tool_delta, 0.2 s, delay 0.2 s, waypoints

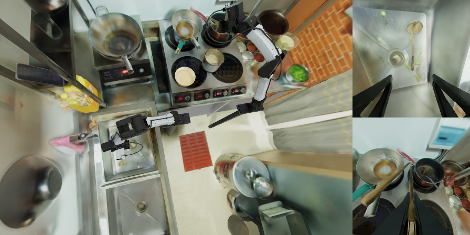R 355 657 776, -11 62 78, 97 -11 22, 9. L -324 1085 14, -16 97 -18, -97 -20 -17, 79. Camera 1288, 9 97 23, 100 -9 0

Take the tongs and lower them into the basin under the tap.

R497465474517503483491 L483494436494497503501
